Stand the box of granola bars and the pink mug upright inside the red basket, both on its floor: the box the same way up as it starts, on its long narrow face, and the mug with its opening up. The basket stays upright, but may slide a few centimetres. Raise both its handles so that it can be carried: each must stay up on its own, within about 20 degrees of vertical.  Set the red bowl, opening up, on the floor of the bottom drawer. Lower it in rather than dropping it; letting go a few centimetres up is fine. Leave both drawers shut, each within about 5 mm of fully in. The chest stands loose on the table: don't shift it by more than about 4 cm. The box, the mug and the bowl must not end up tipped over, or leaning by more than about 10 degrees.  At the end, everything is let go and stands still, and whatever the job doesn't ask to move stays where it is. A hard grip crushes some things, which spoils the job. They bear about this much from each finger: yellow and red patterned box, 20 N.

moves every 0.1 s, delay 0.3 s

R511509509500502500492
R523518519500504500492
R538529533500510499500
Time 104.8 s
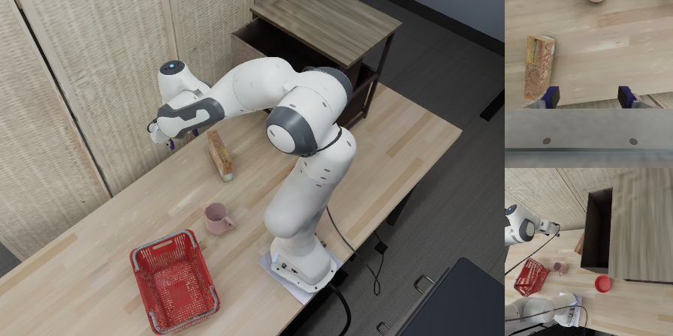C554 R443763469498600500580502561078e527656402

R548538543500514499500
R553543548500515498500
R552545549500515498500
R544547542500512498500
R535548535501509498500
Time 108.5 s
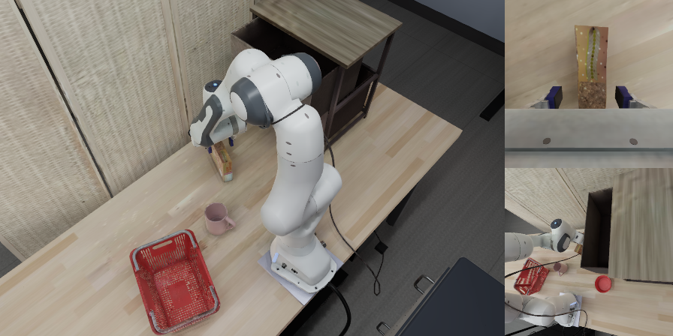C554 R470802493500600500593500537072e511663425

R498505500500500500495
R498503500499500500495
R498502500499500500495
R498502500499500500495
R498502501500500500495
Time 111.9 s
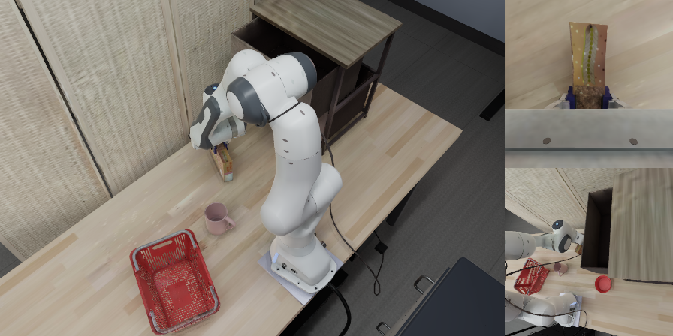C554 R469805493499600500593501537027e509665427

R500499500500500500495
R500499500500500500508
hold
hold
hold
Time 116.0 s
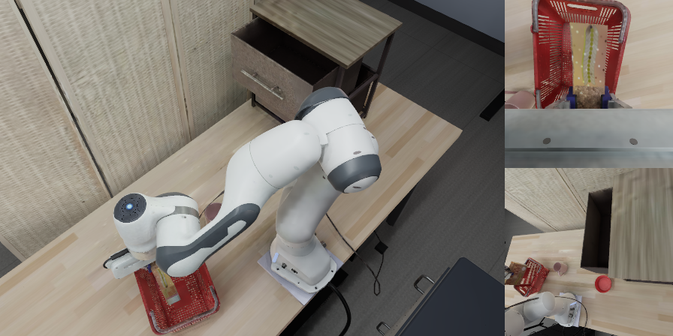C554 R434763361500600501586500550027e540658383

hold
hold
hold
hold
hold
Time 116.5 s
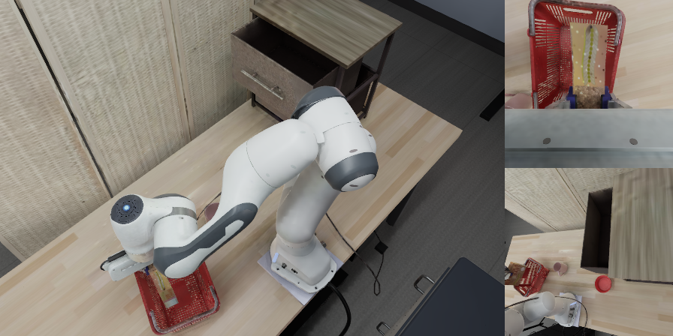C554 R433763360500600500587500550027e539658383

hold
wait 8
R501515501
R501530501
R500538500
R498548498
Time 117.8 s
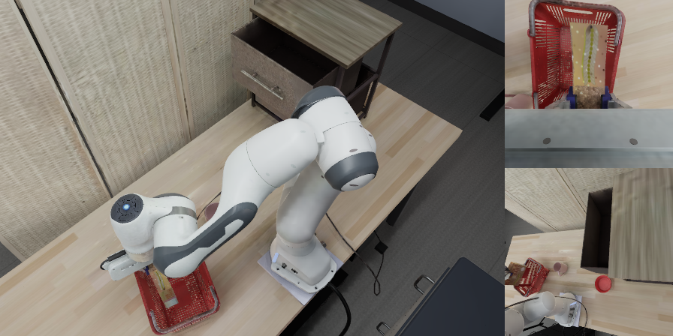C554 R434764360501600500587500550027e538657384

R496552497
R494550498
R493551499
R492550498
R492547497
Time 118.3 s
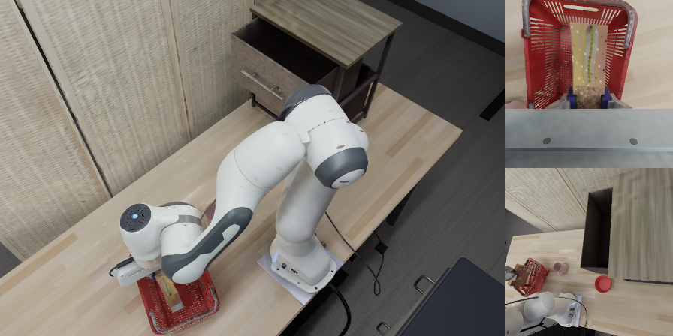C554 R436779360501600500587499550027e529657386

R492535495
R493530494
R493526493
R493524493
R493522493
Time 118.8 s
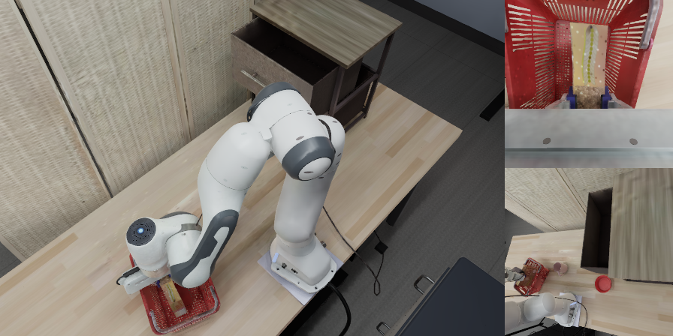C554 R436792361502600501587498550027e516658389

R493519494
R493517495
R493515495
R493514494
R493513493
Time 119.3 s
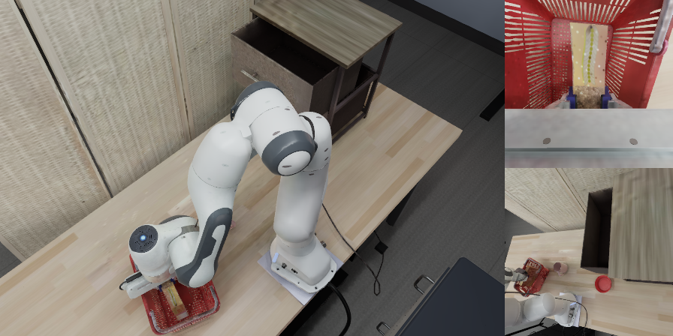C554 R436799361502600501587498550027e508660392

R493511492
R493509491
R493506491
R493504491
R493503491
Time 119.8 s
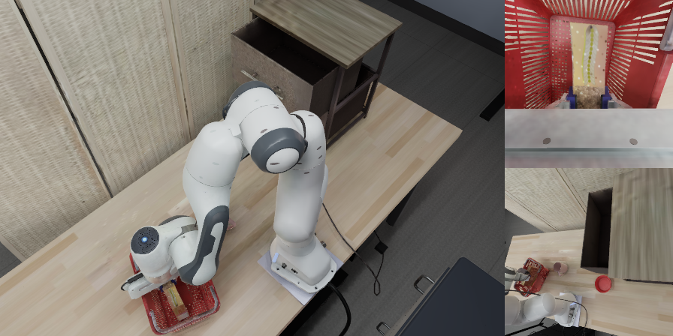C554 R436802362502600501587498550027e504661394

R493503491499499503500
R495503492
R497503495
R498502497
hold
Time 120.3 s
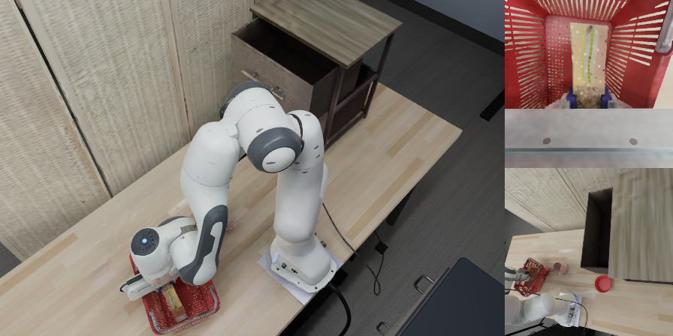C554 R434803360500600501586500550027e502661395

hold
hold
hold
hold
R501499501500500500517
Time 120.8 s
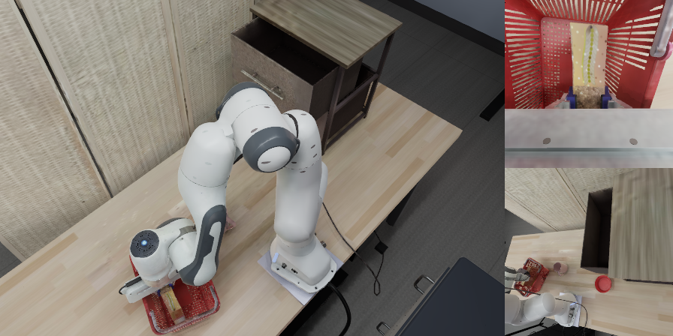C554 R434803360500600500586500550027e500662395

R501499501500500500517
R501499501500500500508
hold
hold
hold
hold
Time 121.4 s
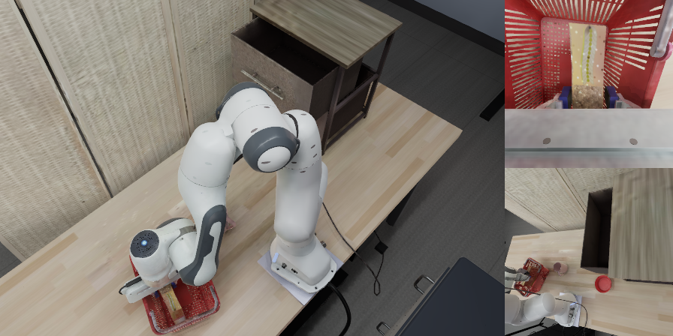C554 R434803360500600500586500550043e503661394

hold
R501481501
R501463502500498500500
R503447507501485500500
R506437515503473500500
R511439526504465501500
R515444533503462501500
R520461539502460501500
R523476542502460500500
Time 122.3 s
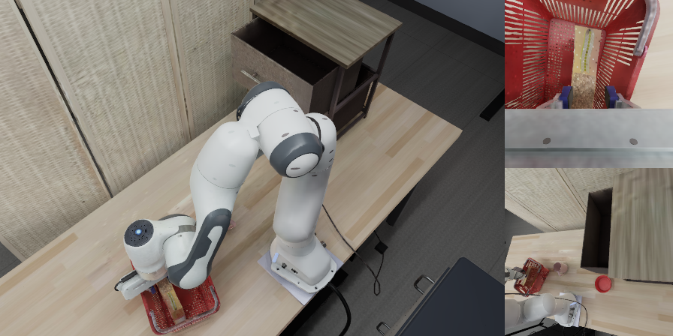C554 R433788361500600498576501565043e517658389

R527492548501459499500
R528502551500459498500
R529507555500459498500
R529509556500459498500
R527510556500459499500
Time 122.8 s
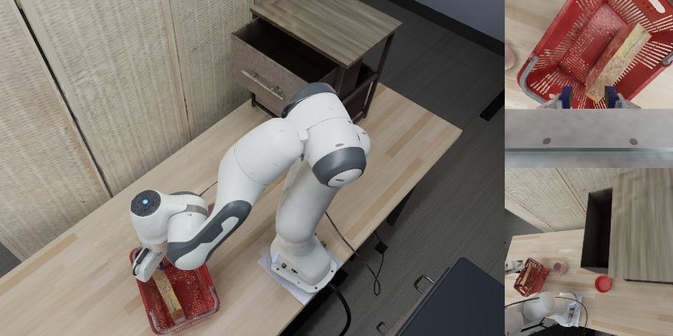C554 R439779379499600501530500595043e536657386

R526510556500459500500
R525510557501458501500
R525510557501458501500
R525510557501458501500
R524510558501458501500
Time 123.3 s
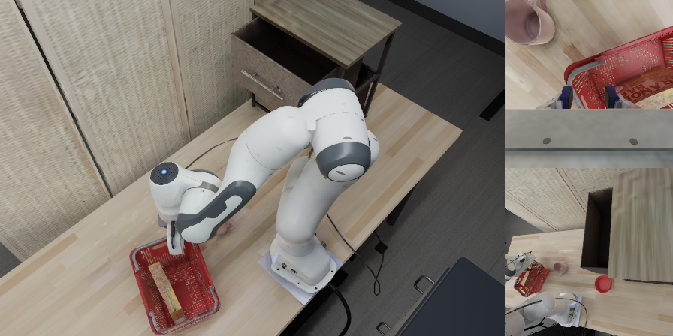C554 R449783400501600499480501598043e541657390

R523511557501458501500
R522513556501458501500
R519518549501462501500
R517524544502466500500
R513530533502477499500
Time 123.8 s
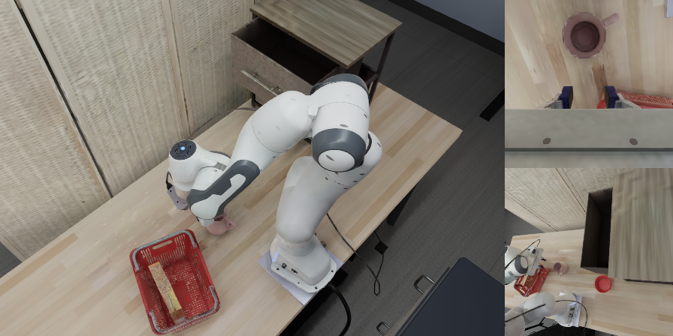C554 R457786420500600499435501576043e541657395

R509535525501486498500
R506534516501492498500
R503531512501495498500
R502522509501496498500
R502514508501497498500
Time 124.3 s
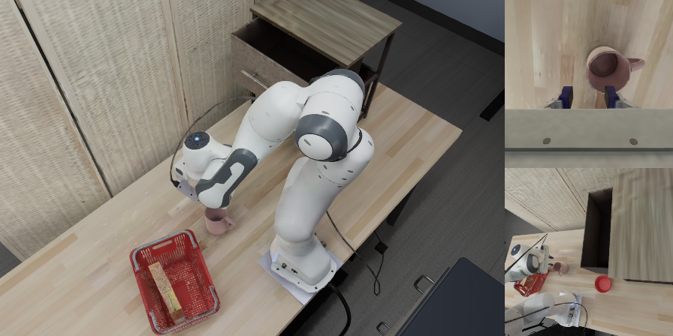C554 R461795429499600499420499560043e535656399

R501507508
R499503508
R499502508
R499502508
R500503507
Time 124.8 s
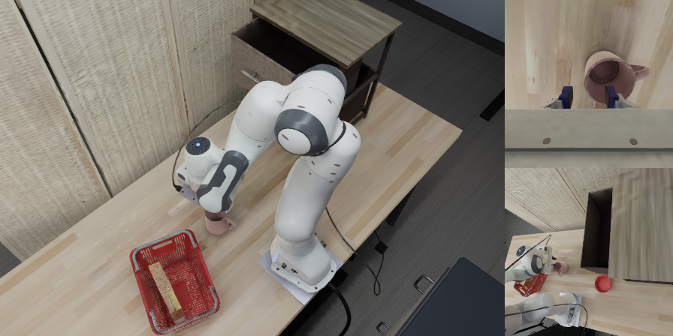C554 R461799430500600499419500559043e528656402

R500503506
R500502503
hold
hold
hold
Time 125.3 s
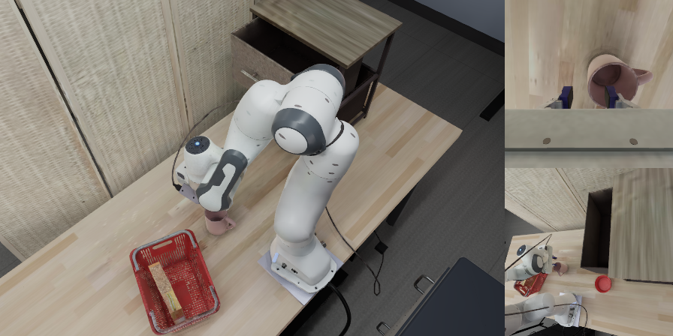C554 R461799432501600500418500557043e527656402

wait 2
R500502499
R500505499
R500508499
R501510498
R501512498
R501511498
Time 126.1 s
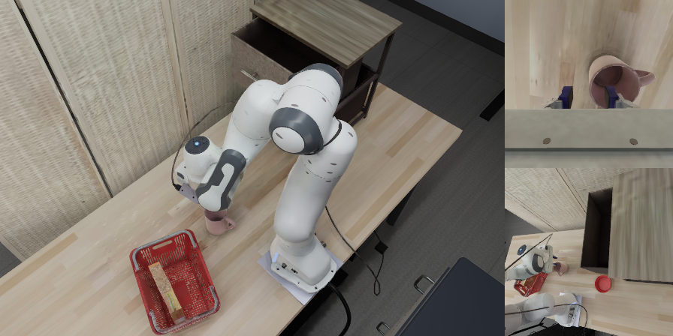C554 R461800432500600500418500557043e525656403

R501511498
R500511498
R500511498
R500511498
R499511498
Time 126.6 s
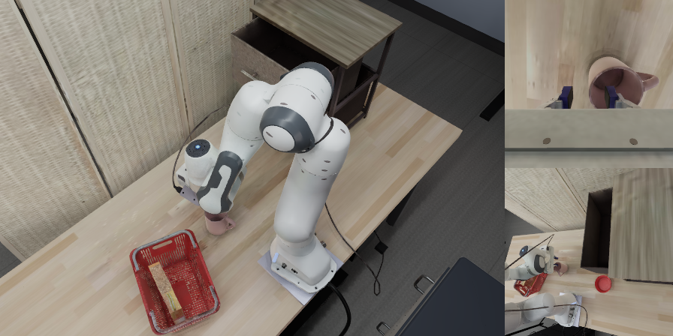C554 R461804432500600501418500557043e520657405

R499511498
R499508498499501500494
R498505497499501500494
R498503497499501500488
R498501497499501501488
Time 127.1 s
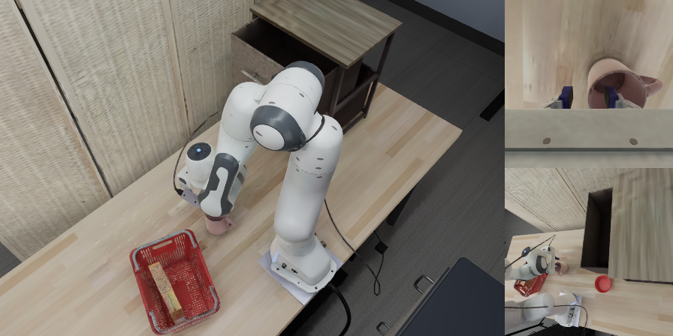C554 R462807432500600501417500556040e517658406

R498501497499501501488
R498501496499501500488
R499501496499501500488
R499501498499501500490
R500500499499501500492
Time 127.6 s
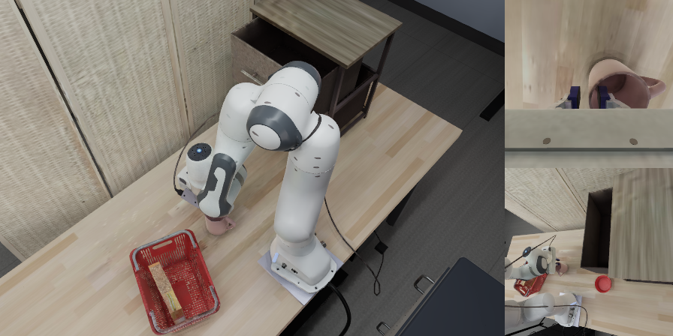C554 R461807432500600500418500557016e515658406

R500500500500500500494
R500500501500500500495
R500500501500500500495
R500500500
R500500500500500500504
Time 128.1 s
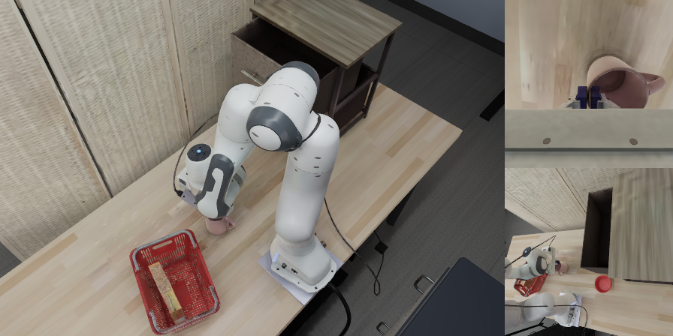C554 R461808431500600500418500557005e518657405

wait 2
R499482499
R499465498
R497441492
R495421486
R495408481
R496404476502502502500
R496407470503502501500
R495413466503502501500
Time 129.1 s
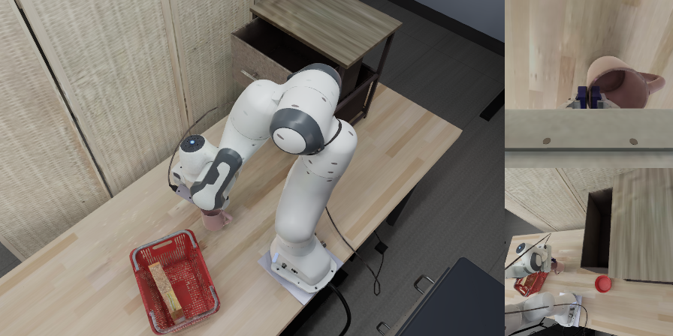C554 R457789428501600497417503556005e536657400

R488429454503513500500
R482443444503523500500
R477468435502531498500
R473488431502536497500
R475506439502534497500
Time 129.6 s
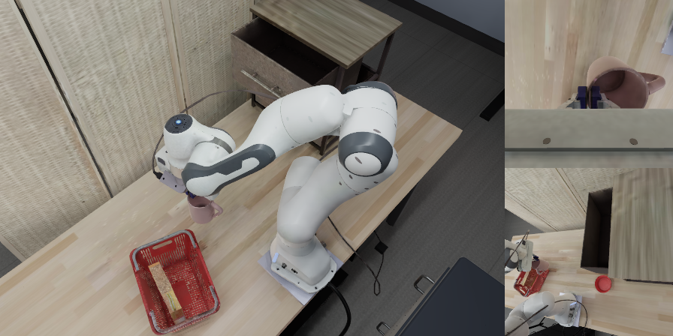C554 R451762415498600498421500561005e557660392

R476518448501531496500
R479523463501525497500
R482524474501521498500
R488517486501515498500
R493509493501510499500
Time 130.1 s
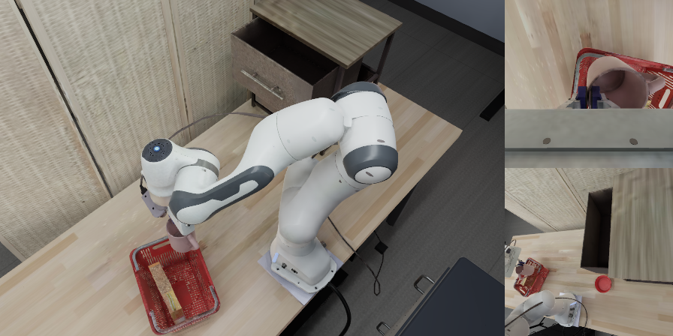C554 R442762392499600499448500585005e553659389

R495502498501506499500
R497499500501505500500
R498498501502504500500
R499499501502504500500
R500499501502503500500
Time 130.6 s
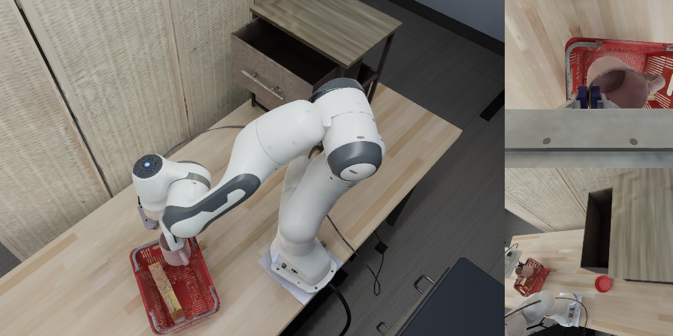C554 R439766388500600498456501590005e546658389

R500499502
R500499503
R500499503
R501500502
hold
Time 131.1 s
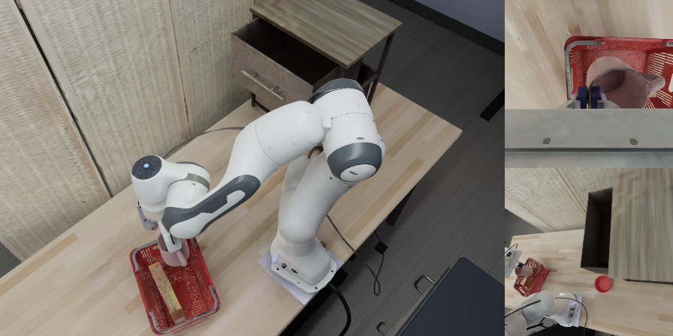C554 R439766388500600499459501591005e545658389

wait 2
R500515501
R499530500
R498539500
R498548500
R497552500
